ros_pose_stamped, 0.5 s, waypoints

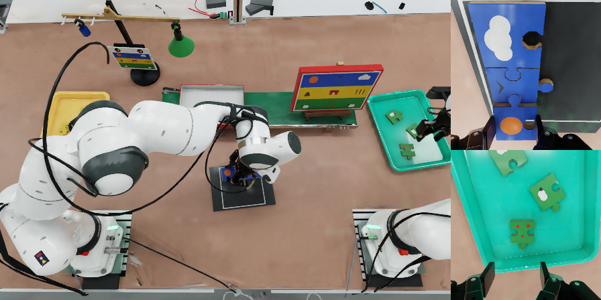R 305 -668 130, -21 1 -98, -2 -100 -1, 60. L 211 46 31, -5 55 -84, -99 -11 -1, 50. Camera -39 29 1042, 32 3 -95, -1 -100 -3
right_pose: {position: {x: 0.3050, y: -0.6676, z: 0.1299}, orientation: {x: -0.994, y: 0.011, z: 0.106, w: 0.006}}
right_gripper: {position: 0.0603}
left_pose: {position: {x: 0.2106, y: 0.0457, z: 0.0310}, orientation: {x: -0.715, y: 0.637, z: 0.209, w: 0.197}}
left_gripper: {position: 0.0504}

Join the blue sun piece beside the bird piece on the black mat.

right_pose: {position: {x: 0.3051, y: -0.6677, z: 0.1298}, orientation: {x: -0.994, y: 0.011, z: 0.106, w: 0.002}}
right_gripper: {position: 0.0606}
left_pose: {position: {x: 0.2099, y: 0.0479, z: 0.0268}, orientation: {x: -0.729, y: 0.647, z: 0.162, w: 0.155}}
left_gripper: {position: 0.0097}
